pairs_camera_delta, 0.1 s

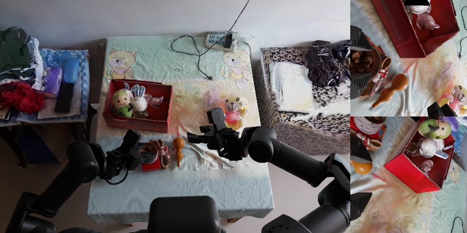R 82 64 1233, -47 -10 87, 83 -37 41, 56. L -111 136 1234, 36 -8 93, 79 56 -26, 42. Camera 1280, 1 -43 -90

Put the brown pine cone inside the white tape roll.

R: position x=+0 y=+0 z=+0 rotation rx=+0.1 ry=+0.1 rz=+0.0 grip=-1 | L: position x=+1 y=-1 z=-2 rotation rx=+0.0 ry=+0.3 rz=+0.0 grip=-6
